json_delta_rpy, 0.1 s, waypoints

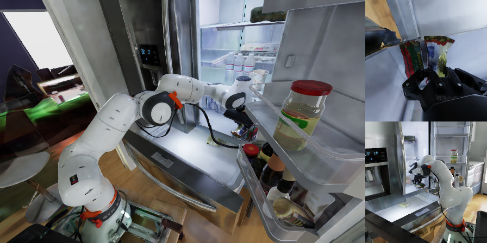R 636 -519 278, 17 -12 -98, 50 87 -2, 34. Camera -153 -471 863, 75 34 -57, 35 -93 -9

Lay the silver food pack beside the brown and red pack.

{"arm": {"position": {"x": 8.1, "y": 3.6, "z": -1.4}, "rotation": {"roll": 1.1, "pitch": -0.6, "yaw": 2.0}, "grip": 0.00}}
